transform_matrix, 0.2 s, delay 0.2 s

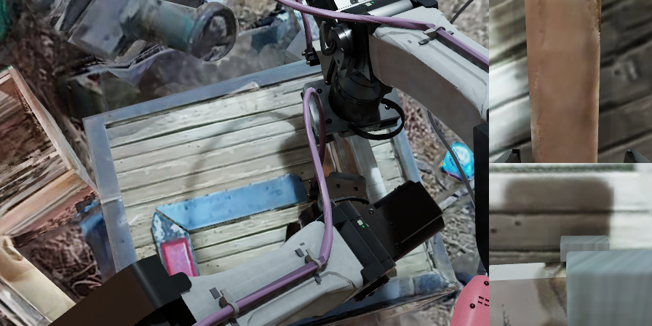R 355 -128 34, 1 3 -100, 16 -99 -2, 46. L 198 -84 17, 21 -2 -98, -25 -97 -3, 43. Camera 59 23 799, 32 -3 -95, -10 -100 0
right matrix: 0.987 0.159 0.008 0.355 0.159 -0.987 0.026 -0.128 0.012 -0.025 -1.000 0.034; gripper: 0.046
left matrix: 0.946 -0.246 0.211 0.198 -0.246 -0.969 -0.024 -0.084 0.210 -0.029 -0.977 0.017; gripper: 0.043

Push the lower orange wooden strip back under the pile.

right gripper: 0.040
left matrix: 0.947 -0.245 0.207 0.198 -0.247 -0.969 -0.018 -0.082 0.205 -0.034 -0.978 0.017; gripper: 0.044
